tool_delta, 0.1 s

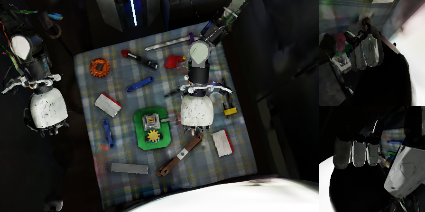R -330 974 171, -3 100 8, -38 -9 92, 47, tips 38 112 73, 40 40 80, 22 77 8, 37 76 -6, 51 75 -20. L 93 1082 186, -50 86 -9, 16 -1 -99, 17, tips 45 -89 66, 42 -45 68, 27 -70 9, 41 -69 -5, 55 -66 -17. Camera 1104, 0 98 20, 100 0 0

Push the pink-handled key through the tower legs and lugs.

R500500500500500500505t500499500i500500500 L495501505500500501483t500499500i500501500
